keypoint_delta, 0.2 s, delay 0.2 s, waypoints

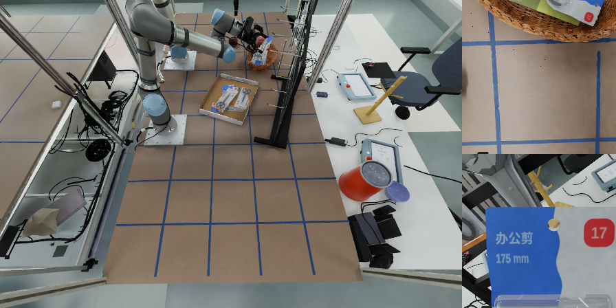R 191 635 1078, 89 45 -10, -34 50 -80, 82. L 26 643 1484, 0 100 0, 1 0 -100, 87. Camera 997, -1 87 48, 100 1 0

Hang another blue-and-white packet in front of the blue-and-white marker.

R516447512497471463542396508 L500500500
